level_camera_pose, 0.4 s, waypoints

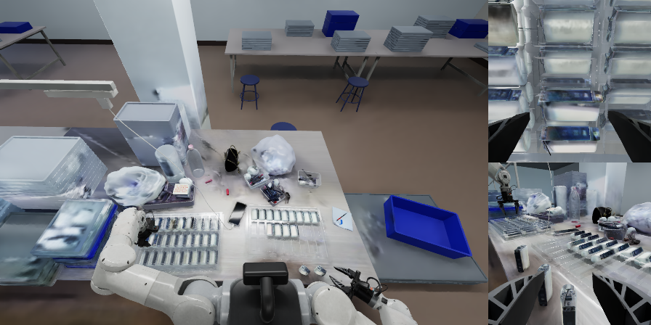R 449 1077 190, -78 16 61, 62 3 79, 50. L -522 1097 374, 0 100 0, 3 0 -100, 79. Camera 1202, 0 76 64, 100 0 0
R612769297422516561562503579050 L370774344500600500503500400079

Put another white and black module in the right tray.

L370782343500600500503500400080
